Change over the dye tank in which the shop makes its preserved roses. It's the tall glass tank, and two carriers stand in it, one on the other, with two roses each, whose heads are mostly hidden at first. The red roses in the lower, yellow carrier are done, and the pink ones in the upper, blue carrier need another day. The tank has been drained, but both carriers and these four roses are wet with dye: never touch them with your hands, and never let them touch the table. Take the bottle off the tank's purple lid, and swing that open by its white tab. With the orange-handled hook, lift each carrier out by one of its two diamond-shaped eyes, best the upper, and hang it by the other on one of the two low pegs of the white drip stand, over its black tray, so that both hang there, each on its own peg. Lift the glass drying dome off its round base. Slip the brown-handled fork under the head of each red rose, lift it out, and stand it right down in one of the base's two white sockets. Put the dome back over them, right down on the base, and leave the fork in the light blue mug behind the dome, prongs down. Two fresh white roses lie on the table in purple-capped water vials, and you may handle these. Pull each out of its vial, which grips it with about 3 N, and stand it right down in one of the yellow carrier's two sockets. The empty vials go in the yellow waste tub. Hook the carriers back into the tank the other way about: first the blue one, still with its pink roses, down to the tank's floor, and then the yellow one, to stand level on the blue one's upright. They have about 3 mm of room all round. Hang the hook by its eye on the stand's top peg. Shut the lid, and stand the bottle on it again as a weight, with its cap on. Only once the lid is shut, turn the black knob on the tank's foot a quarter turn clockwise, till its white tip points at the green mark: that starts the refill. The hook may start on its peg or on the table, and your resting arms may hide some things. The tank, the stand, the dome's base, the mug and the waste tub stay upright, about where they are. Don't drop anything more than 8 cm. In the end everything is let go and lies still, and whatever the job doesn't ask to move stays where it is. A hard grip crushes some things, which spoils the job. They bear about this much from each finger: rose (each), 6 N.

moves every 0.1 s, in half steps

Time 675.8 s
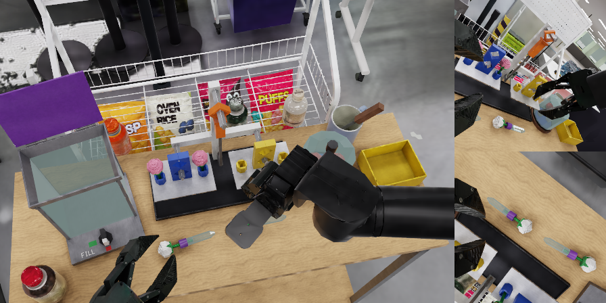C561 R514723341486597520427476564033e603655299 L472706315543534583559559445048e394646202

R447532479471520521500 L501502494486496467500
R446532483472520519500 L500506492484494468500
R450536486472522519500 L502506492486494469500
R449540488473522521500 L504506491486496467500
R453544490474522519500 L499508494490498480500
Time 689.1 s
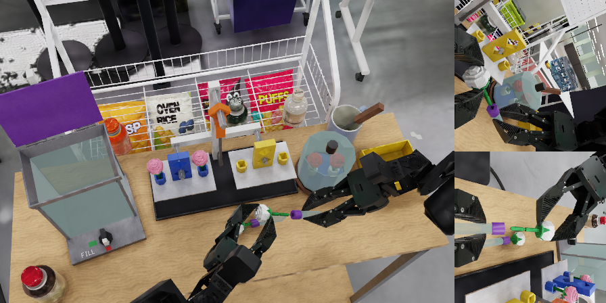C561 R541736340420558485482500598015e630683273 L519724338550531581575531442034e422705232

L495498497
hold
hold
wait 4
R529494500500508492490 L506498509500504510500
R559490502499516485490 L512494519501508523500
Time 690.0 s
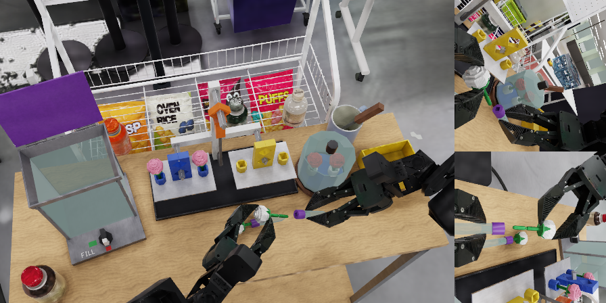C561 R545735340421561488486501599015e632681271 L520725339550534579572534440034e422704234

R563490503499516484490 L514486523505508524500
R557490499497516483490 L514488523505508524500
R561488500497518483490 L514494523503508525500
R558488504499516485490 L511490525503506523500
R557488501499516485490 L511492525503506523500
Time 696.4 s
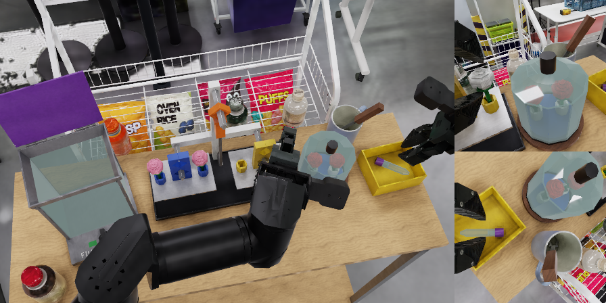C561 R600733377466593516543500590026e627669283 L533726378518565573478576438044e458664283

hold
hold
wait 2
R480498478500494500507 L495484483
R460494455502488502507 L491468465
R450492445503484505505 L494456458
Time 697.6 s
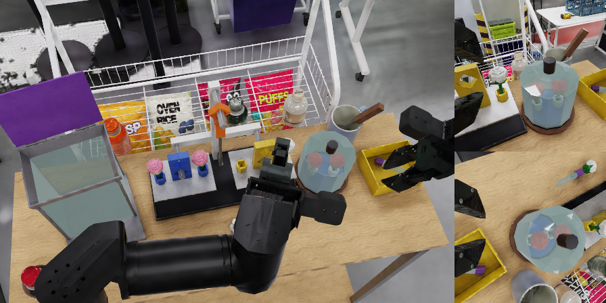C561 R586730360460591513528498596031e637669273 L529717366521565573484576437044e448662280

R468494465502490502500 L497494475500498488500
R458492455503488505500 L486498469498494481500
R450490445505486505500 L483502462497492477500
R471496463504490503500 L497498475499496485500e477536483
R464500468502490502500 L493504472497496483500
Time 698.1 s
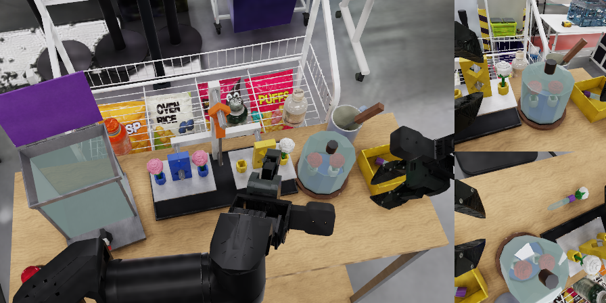C561 R577729350456589511519497598031e640668268 L526716359527562574498577436044e440670276

R448500463504486503500 L488500467497494475500
R443500458503484505500 L483504464495492474500
R442506466503484505500 L488502461497494475500
R436512475505484505500e487530505 L484502458497492473500
R435516479503484505500e482532509 L485504462495492474500
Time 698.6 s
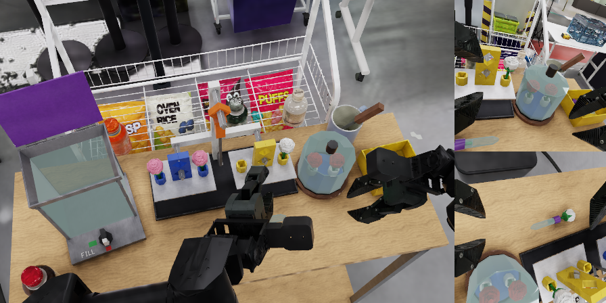C561 R563730342452587508507494600031e639671268 L521717350535557574520573435044e431684265

R436522485501484504500 L489500465497494477500
R433524497503484505500 L487500465497494475500
R427528497503484505500 L488502461497494473500
R432530502503486505500 L485500464497492475500
R432530504503486505500 L485500464497492475500
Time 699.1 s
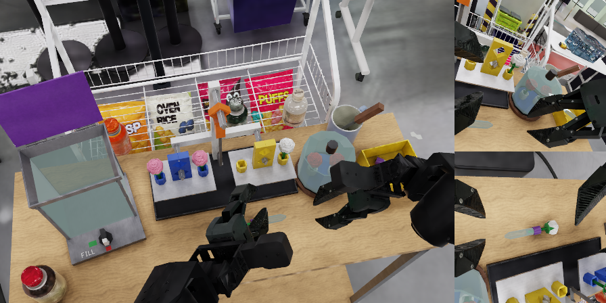C561 R546737342448586504494492599032e632679274 L517717341541551576540565435044e426695251

R433532507503486505500 L487500465497492475500
R454520503501490504500 L493502476497496485500
R456520503502490502500 L492500478499496484500
R445524509504488503500 L485498472499494477500
R432528502503486505500 L483506464497494477500
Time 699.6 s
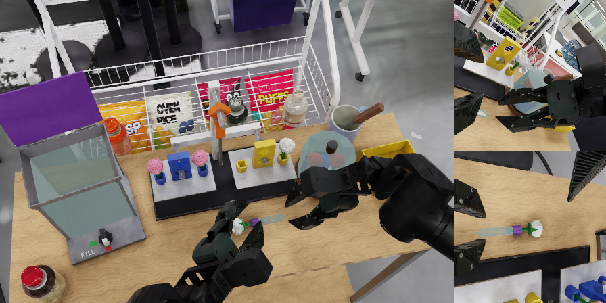C561 R532744343446584500483489598032e623684279 L513717334546544577554555436044e422703236

R457520501501490504500 L490498478499496485500
R481508502 L489500473498494481500
L484496468499492475500
L483506466497492477500
R496498497 L491502482497496487500
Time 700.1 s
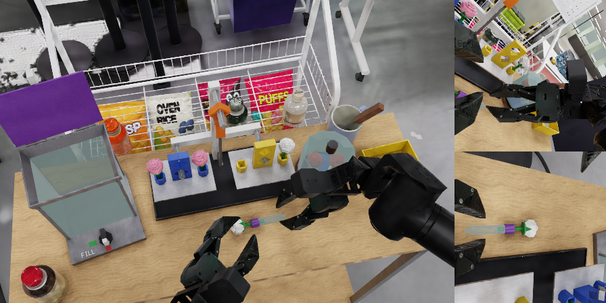C561 R529745344445583499481488597032e620686280 L510717327549537579566543439044e420706221

R496498497 L493500484498496489500
R496498497 L491496484500496488500
L493504482498496487500
L493500486498496489500
L495500487498498489500
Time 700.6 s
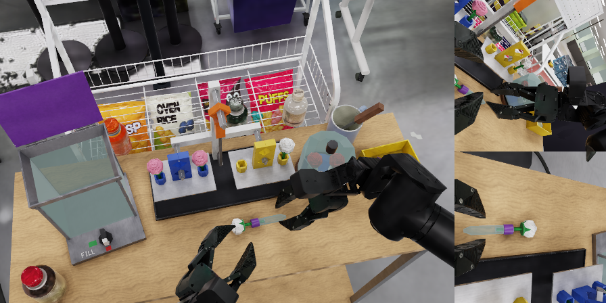C561 R528745343445583499480488597032e620686280 L508717323550533580572535440044e419707213

L492498488500498490500
L492502488498496491500
L493502493499496494500
L499498496
hold
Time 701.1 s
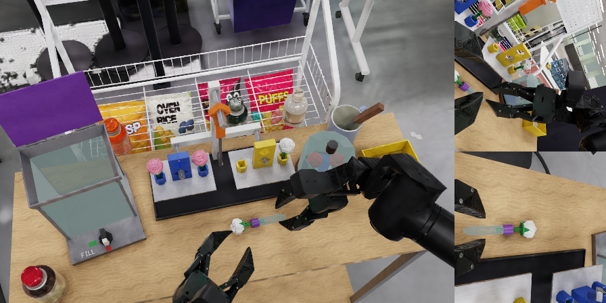C561 R528745343444583499480488597032e620686280 L507717321550531581575531442044e418706208

hold
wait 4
R489518502
R479534502
R478540500
R490524500
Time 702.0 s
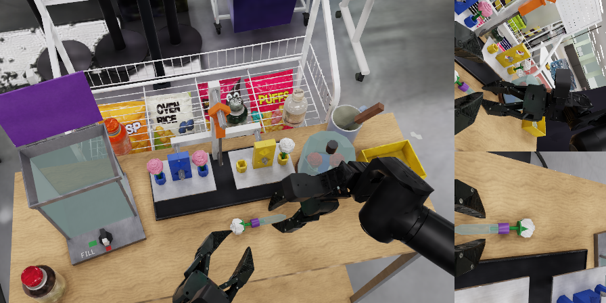C561 R524750343444583499480488597032e617688281 L507717321550531581575531442044e418706208

R494518501500498498500
R491518502
R488518500
R493514503
R494514501
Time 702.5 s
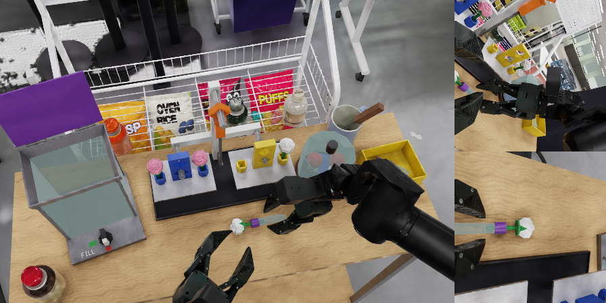C561 R522754344445583499480488597032e614690281 L507717321550531581575531442044e418706208

R494516501
R494516499
R496514499
R498508500502498500475
R500504500502498500475
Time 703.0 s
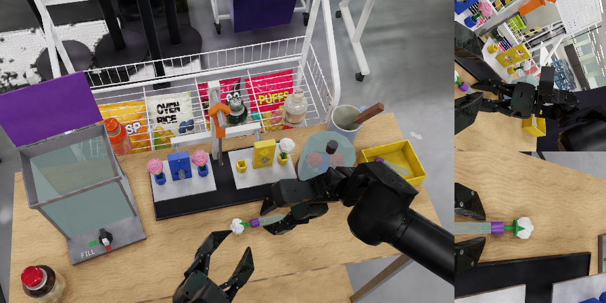C561 R520756344444583499479487597020e613691281 L507717321550531581575531442044e418706208

R504504501500500498482
R504504501500500498493
R504504501500500498493
R504504501500500498493
R504504501
R504504501
R502504500
R502504500
R504504501
R504504501
R502504500
R502504500
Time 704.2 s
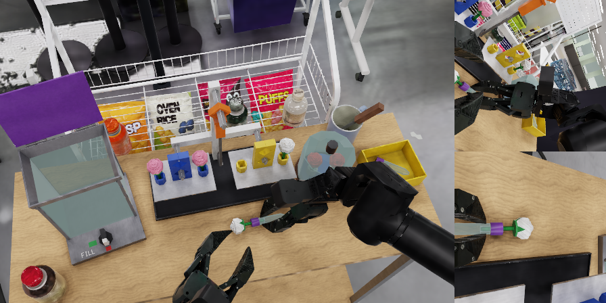C561 R520756344445583499478487597015e613690281 L507717321550531581575531442044e419706208

R507474493498502502490 L518508510
R513446486497502504490 L535518519
R507452493 L528512514
R521458496501500516490 L525512515
R542456492496502528490 L536514524
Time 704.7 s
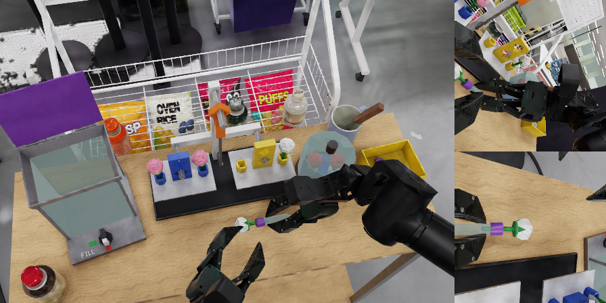C561 R525747341438579497480488597015e619688279 L513721325550531581575531442044e423710212

R540472502499504516490 L527512516
R531474500499502516490 L522510513
R529466496497500524490 L525510517
R546472505496504520490 L529512516
R522484500498502512490 L514506509
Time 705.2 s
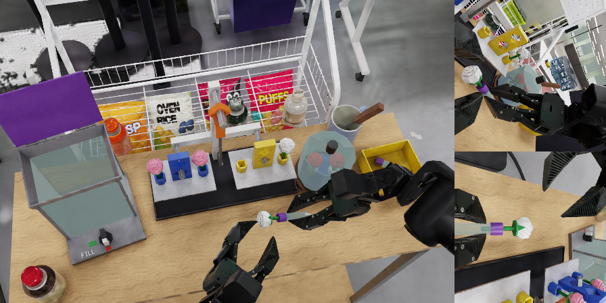C561 R534741341427568496484488598015e629687271 L520724328550531581575531442044e429714217

R516484499500502510490 L513504507
R516482499500502512490 L514504509
R522482502500502510490 L514504509
R514484501498500510490 L511502508
R512486500498500508490 L509502508
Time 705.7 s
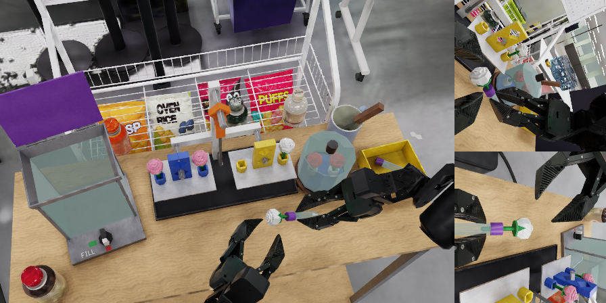C561 R538738340421561496486488598015e632686268 L523725330550531581575531442044e432715220

R512488502500502508490 L509502506
R512486500500502508490 L509500506
R512486500498500508490 L511500506
R508488502 L507500506
R504492503 L504498503
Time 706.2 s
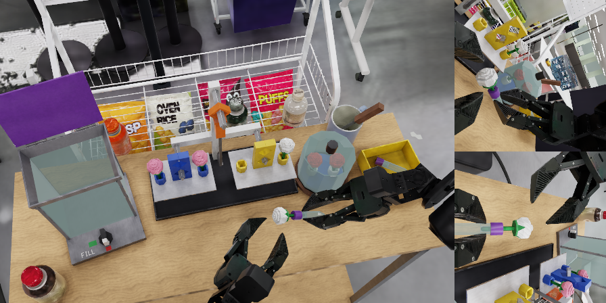C561 R541737340418558496487489599015e633686267 L524726331550531581575531442044e433716221

R500492502 L502496502
R500492502
R498492502
R498496500
R500496500
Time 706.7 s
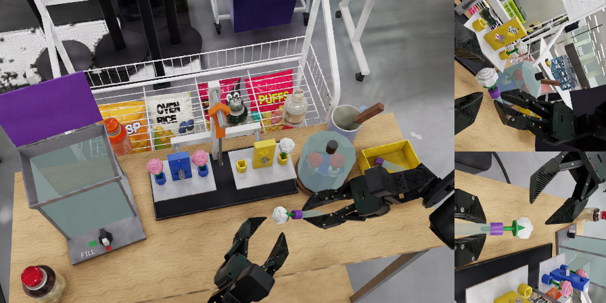C561 R541736340418557496487489599015e633686267 L525726331550531581575531442044e433716221

hold
hold
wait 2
L506506511
L512512523498502498500
L515514526
